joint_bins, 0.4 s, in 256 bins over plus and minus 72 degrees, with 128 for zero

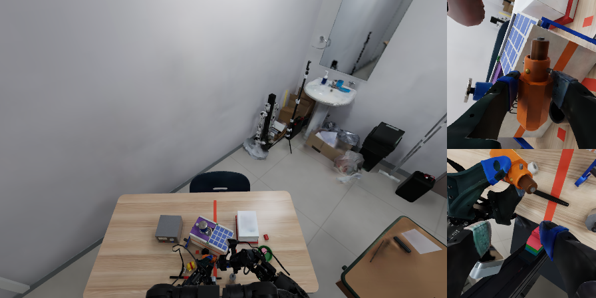R joints 7 45 -36 121 77 -30 -61, 177 -35 178, 7 60 -80, 17 -80 -58, 45. L joints 2 -37 65 91 44 29 8, 214 13 128, 76 -62 -22, -42 -20 -88, 30. Camera -86 -20 1222, 70 -3 -71, -3 -100 2

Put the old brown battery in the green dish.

128 128 128 128 128 127 128 123 128 128 128 128 128 128 128 0
